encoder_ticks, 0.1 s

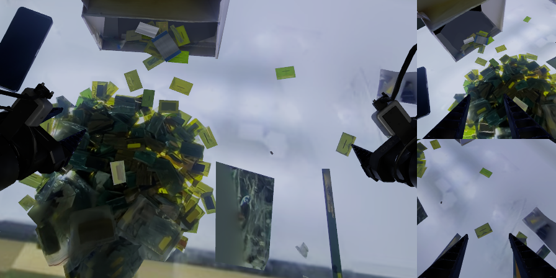R joints -16 -34 -7 -105 -53 80 -128, 438 -258 110, 48 40 -78, 71 -70 7, 66. L joints 3 65 -3 -120 67 43 103, 403 261 159, 61 -43 -67, -60 -80 -4, 54. Camera 186 7 1004, 24 2 -97, 9 -100 0
1862,1665,1969,856,1443,2959,597,66,2088,2784,2016,678,2814,2535,3219,54

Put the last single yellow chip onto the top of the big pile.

1806,1639,2005,978,1396,2972,478,58,2110,2761,2073,650,2747,2544,3106,55
